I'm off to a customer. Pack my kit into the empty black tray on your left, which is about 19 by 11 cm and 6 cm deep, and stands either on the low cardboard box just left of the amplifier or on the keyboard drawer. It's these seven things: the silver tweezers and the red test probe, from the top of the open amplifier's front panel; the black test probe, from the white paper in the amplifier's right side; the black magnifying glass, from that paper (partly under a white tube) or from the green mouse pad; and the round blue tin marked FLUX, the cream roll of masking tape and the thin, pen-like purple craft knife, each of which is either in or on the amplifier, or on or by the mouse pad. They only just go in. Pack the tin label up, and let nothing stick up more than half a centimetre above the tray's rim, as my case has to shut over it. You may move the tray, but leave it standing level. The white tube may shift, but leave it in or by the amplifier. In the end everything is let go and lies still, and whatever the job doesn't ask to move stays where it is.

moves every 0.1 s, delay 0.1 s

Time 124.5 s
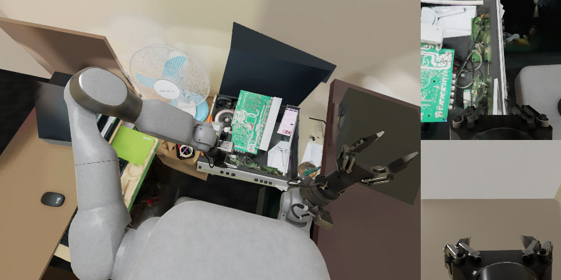C569 R600600283543417535588529461088e553713184 L524740308537592491473501404015e434604316

L500501499500500500483
L499501498500500501489
L499501497499500501489
L499501498499500500490
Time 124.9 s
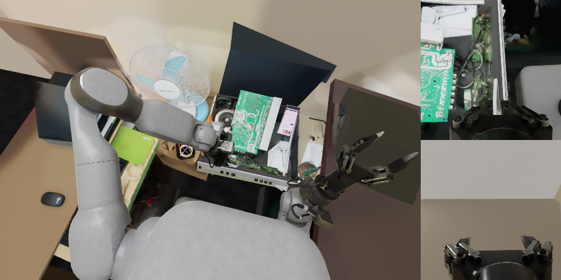C569 R600600283543417535588529461088e553713184 L524740308537593491473501404012e434604316

hold
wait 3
L499493499
L499486499
L495476501501497500490
